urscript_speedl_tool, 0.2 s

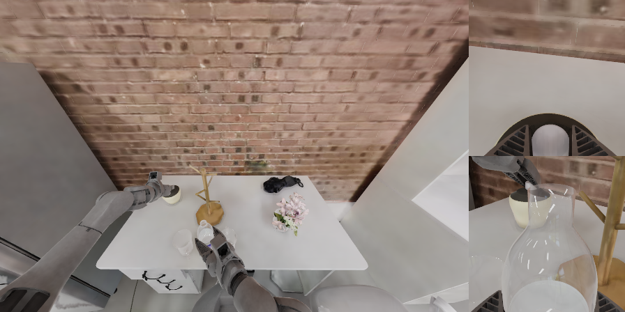R -123 591 288, -56 42 72, 79 0 61, 69. L -404 606 581, -11 64 76, 99 -1 15, 30. Base. Camera 721, 0 54 84, 100 0 0

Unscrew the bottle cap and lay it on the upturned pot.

speedl(in_tool([-0.002, 0.000, 0.000, 0.00, 0.00, 0.00]), a=5) # right
rq_move(31) # right
speedl(in_tool([-0.006, 0.006, 0.005, 0.00, 0.00, 0.01]), a=5) # left
rq_move(128) # left
set_base([0.000, 0.000, 0.00])
